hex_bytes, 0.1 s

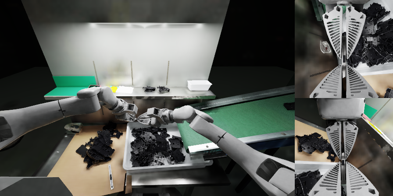R -46 509 597, -72 49 49, 17 -55 81, 12. L -91 512 609, 31 81 50, -16 56 -81, 10. Base. Camera 759, 0 51 86, 100 0 0

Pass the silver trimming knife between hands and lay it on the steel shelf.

800800800800800800FFF8057FF801800800800B7F800800800
